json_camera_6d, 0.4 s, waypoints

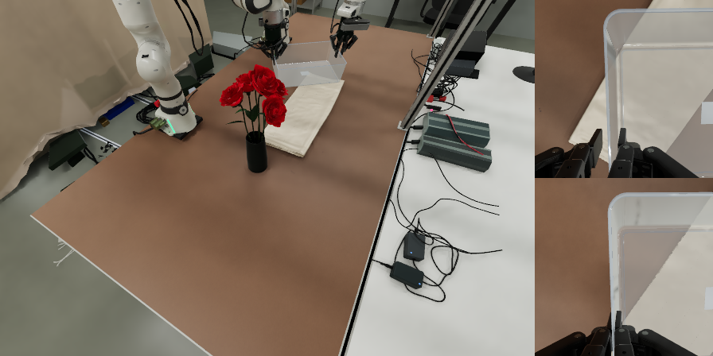R 37 -584 1113, 8 57 82, 99 -16 1, 3. L 362 -627 1122, -5 59 81, -99 7 -11, 23. Camera 779, -2 -58 -81
{"right": {"position": [0.037, -0.584, 1.113], "rotation": [-0.135, -0.804, 0.579, 0.987, -0.159, 0.010], "gripper": 0.003}, "left": {"position": [0.362, -0.627, 1.122], "rotation": [0.122, 0.805, -0.581, -0.991, 0.069, -0.112], "gripper": 0.023}}

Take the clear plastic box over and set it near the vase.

{"right": {"position": [0.039, -0.588, 1.108], "rotation": [-0.133, -0.806, 0.577, 0.987, -0.161, 0.003], "gripper": 0.000}, "left": {"position": [0.362, -0.650, 1.091], "rotation": [0.122, 0.804, -0.582, -0.991, 0.069, -0.112], "gripper": 0.051}}
